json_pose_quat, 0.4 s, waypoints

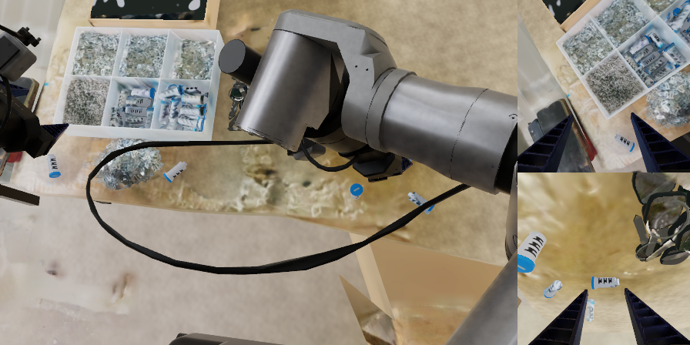R 374 -285 26, 3 -42 -91, 99 16 -5, 50. L 376 226 86, 44 -10 -89, -56 -81 -19, 77. Camera 173 -202 715, 21 16 -97, 11 -98 -14
{"right": {"position": [0.374, -0.285, 0.026], "rotation": [0.150, 0.628, 0.747, -0.158], "gripper": 0.050}, "left": {"position": [0.376, 0.226, 0.086], "rotation": [0.026, -0.922, 0.310, -0.231], "gripper": 0.077}}

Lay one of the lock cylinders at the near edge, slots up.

{"right": {"position": [0.373, -0.285, 0.014], "rotation": [0.156, 0.630, 0.744, -0.163], "gripper": 0.023}, "left": {"position": [0.326, 0.239, 0.054], "rotation": [0.003, -0.864, 0.503, -0.025], "gripper": 0.076}}
